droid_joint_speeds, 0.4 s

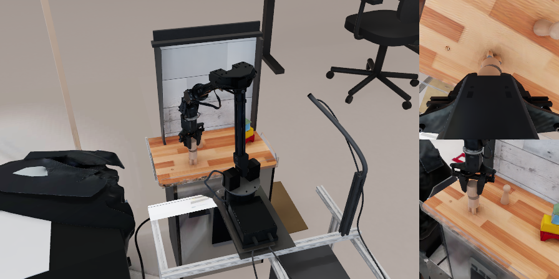R joints 17 5 35 3 52 -13, 253 71 84, -1 1 -100, 45 -89 -1, 28. Camera -748 310 839, 78 -23 -59, -28 -96 0

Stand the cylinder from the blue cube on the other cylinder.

[-0.02, 0.01, 0.03, 0.00, -0.04, -0.02, 0.67]
